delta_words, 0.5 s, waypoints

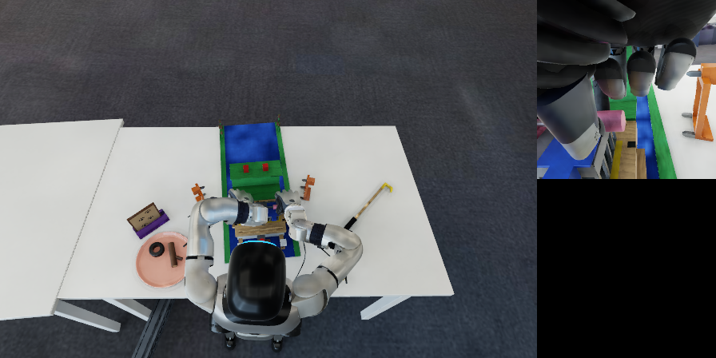R 52 1009 497, -26 96 2, 5 3 -100, 14, tips -10 -84 122, -12 -111 122, -1 -83 78, 13 -85 73, 29 -88 66. L -77 1002 483, -8 100 -1, -12 0 99, 15, tips 22 77 131, 19 104 130, 19 80 82, 32 83 74, 44 86 63. Camera 1119, 2 86 51, 100 -2 0

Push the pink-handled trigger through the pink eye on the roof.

R left 1 tipaway 0 close 14t500500500i500500500 L right 1 tipaway 0 close 15t500500500i500499500
